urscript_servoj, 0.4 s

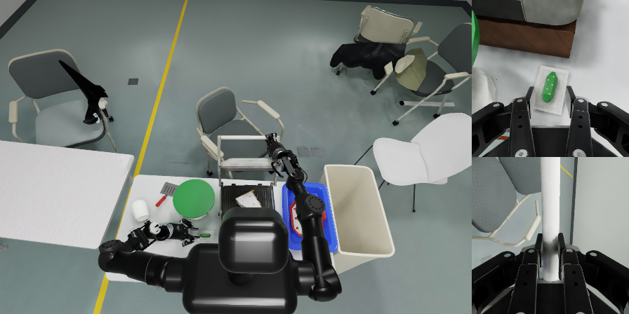R joints 79 -1 27 18 -9 -3 -17, 691 -108 364, 86 27 -43, 44 4 90, 20. L joints -21 47 -27 -77 -29 -10 36, 260 222 78, 20 -68 -71, -96 -27 0, 41. Camera -135 25 1423, 55 2 -84, 7 -100 2
servoj([1.3756, -0.0097, 0.4717, 0.3138, -0.1595, -0.0446, -0.2986]) # right
rq_move(197) # right
servoj([-0.3707, 0.8210, -0.4730, -1.3444, -0.5046, -0.1766, 0.6289]) # left
rq_move(134) # left

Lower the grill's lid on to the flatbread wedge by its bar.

servoj([1.2651, -0.1961, 0.4757, 0.7336, -0.1718, -0.2176, -0.2432]) # right
rq_move(255) # right
rq_move(133) # left
